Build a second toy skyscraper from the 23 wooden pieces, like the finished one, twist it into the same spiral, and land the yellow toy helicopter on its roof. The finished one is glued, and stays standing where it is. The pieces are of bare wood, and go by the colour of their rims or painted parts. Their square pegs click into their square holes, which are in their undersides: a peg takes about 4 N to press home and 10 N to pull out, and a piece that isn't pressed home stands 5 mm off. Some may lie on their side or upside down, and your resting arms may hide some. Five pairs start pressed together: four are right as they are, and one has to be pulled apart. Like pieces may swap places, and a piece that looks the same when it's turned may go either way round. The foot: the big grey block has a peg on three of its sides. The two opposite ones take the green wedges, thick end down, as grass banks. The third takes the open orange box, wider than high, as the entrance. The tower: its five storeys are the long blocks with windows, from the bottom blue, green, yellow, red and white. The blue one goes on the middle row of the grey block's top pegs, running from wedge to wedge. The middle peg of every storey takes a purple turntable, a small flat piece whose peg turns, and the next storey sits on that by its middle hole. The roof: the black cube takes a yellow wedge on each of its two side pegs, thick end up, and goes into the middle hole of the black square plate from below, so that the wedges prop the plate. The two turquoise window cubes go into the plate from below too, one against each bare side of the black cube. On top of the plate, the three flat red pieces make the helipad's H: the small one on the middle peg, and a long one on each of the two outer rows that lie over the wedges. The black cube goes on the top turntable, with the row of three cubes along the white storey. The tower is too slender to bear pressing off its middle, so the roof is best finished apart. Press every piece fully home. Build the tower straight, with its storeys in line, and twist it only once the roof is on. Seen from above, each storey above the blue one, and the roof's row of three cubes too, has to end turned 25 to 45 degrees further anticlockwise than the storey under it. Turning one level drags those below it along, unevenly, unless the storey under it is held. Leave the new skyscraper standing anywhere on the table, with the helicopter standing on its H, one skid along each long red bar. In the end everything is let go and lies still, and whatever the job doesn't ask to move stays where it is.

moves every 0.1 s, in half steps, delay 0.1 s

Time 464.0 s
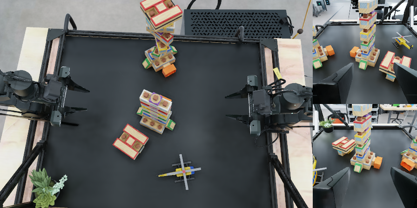C574 R553691305406534505505502600057 L442690308594533495495500400056

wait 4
L502502499
L511504497499504502500
L523510491501506502500
L533516486501510502500
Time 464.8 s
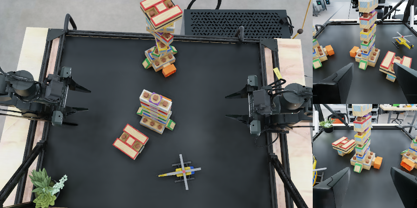C574 R553691305406533505505502600057 L443691308594534494494499400056

L539524483503512503500
L545532479503516505500
L545540477505518505500
L545548477504518507500
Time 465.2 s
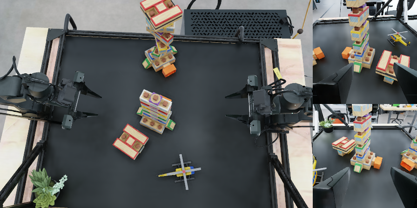C574 R553691305406533505505502600057 L451696304592536486485501401056

L544554474502520507500
L538560473503522505500
L530564473503522505500
L523564475501522502500
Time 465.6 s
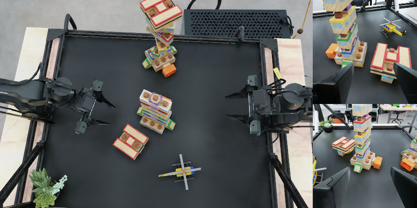C574 R553691305406534505505502600057 L460709299587542475471502404056

L514566477501522504500
L504566476501520504500
L498562477501520502500
L492554481499518502500
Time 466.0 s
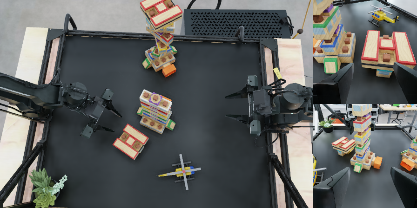C574 R553691305406534505505502600057 L462722294581545463457501409056

L488546482499516502500
L485540486499514502500
L488530489500512500500
L490522491500508500500
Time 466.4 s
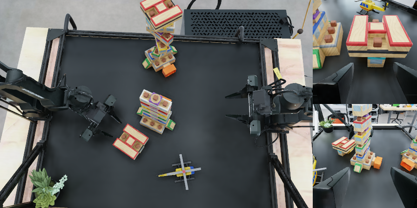C574 R553691305406534505505502600057 L460730291576545454448500415056

L493514494
L499506498
hold
hold
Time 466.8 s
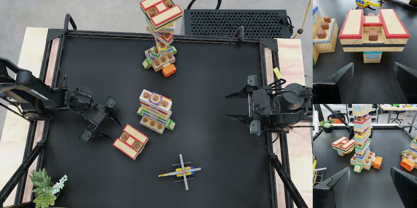C574 R553691305406534505505502600057 L458733290575545452446500416056

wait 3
L506504493
L513506489
L512504495
L510506494
